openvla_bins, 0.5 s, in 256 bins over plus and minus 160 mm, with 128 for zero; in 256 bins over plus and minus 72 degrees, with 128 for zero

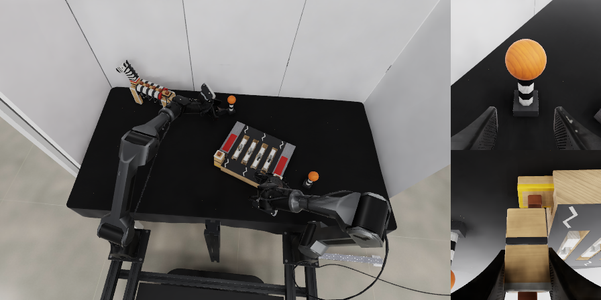R 183 110 910, 30 -10 95, -88 -42 23, 31. L -17 -188 1101, 76 -9 65, 46 77 -43, 47. Camera 922, 2 -50 -87

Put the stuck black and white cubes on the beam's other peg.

128 128 128 128 128 128 0 128 128 128 128 128 128 118
